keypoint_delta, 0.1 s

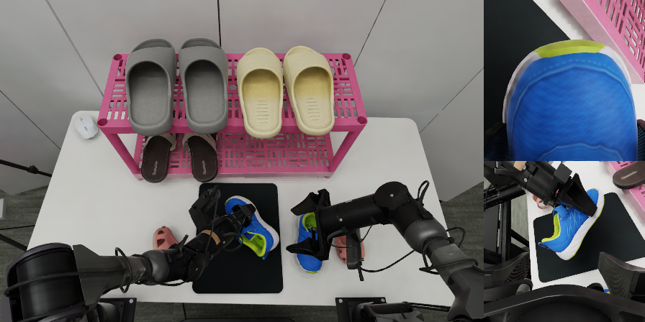R 131 681 181, -71 70 -3, 20 24 95, 91. L 8 751 232, 51 61 61, 56 -77 30, 70. Camera 866, 1 89 46, 100 -1 0

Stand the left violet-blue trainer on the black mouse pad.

R498508511535519472495503490 L498501512483547471521479497
